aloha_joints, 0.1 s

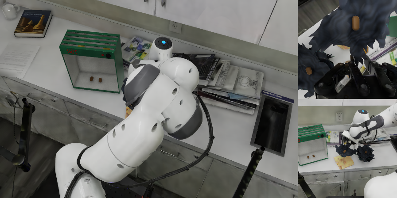R joints -40 45 48 -113 -42 149 61, 634 113 189, 14 21 -97, 49 84 25, 31. Camera -135 -285 1227, 52 28 -80, 47 -88 0
[-0.704, 0.790, 0.838, -1.979, -0.728, 2.605, 1.059, 0.35]

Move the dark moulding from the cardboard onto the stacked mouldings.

[-0.717, 0.636, 0.763, -2.113, -0.709, 2.710, 1.368, 0.00]
